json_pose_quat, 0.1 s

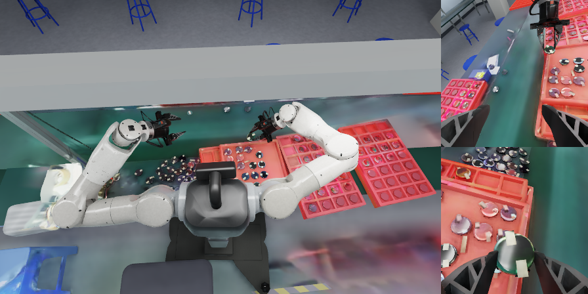R 403 -210 211, -1 63 -78, 95 24 19, 39. L 358 147 411, 44 -69 -57, -89 -29 -34, 57. Camera -195 0 1253, 46 -3 -89, -6 -100 0
{"right": {"position": [0.403, -0.210, 0.211], "rotation": [0.198, -0.553, -0.763, -0.269], "gripper": 0.039}, "left": {"position": [0.358, 0.147, 0.411], "rotation": [0.132, 0.669, -0.580, 0.446], "gripper": 0.057}}

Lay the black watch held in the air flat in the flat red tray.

{"right": {"position": [0.337, -0.282, 0.153], "rotation": [0.245, -0.559, -0.754, -0.242], "gripper": 0.000}, "left": {"rotation": [0.133, 0.668, -0.581, 0.445], "gripper": 0.058}}
